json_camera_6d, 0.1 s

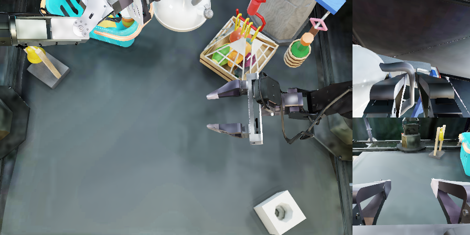R 86 -14 735, -97 5 22, 2 -95 30, 60. L -9 -289 628, 71 -66 24, -10 -44 -89, 10. Camera 848, 0 -29 -96
{"right": {"position": [0.086, -0.014, 0.735], "rotation": [-0.228, -0.300, -0.926, 0.023, -0.953, 0.303], "gripper": 0.060}, "left": {"position": [-0.009, -0.289, 0.628], "rotation": [-0.695, -0.608, 0.383, -0.104, -0.443, -0.891], "gripper": 0.010}}

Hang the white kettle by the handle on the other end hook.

{"right": {"position": [0.085, -0.013, 0.732], "rotation": [-0.217, -0.295, -0.931, 0.016, -0.954, 0.299], "gripper": 0.061}, "left": {"position": [-0.004, -0.323, 0.603], "rotation": [-0.752, -0.534, 0.387, -0.153, -0.429, -0.890], "gripper": 0.000}}
